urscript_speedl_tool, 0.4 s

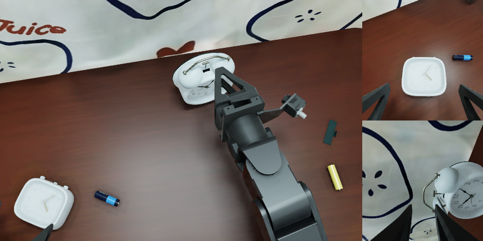R 69 576 251, -32 17 93, 7 99 -16, 32. L -270 652 26, 27 69 67, 93 1 -38, 99. Camera 739, 0 96 30, 100 0 0

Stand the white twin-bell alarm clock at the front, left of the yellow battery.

speedl(in_tool([-0.001, -0.001, 0.000, 0.00, 0.00, 0.00]), a=5) # right
rq_move(169) # right
speedl(in_tool([0.000, 0.000, 0.000, 0.00, 0.00, 0.00]), a=5) # left
rq_move(0) # left
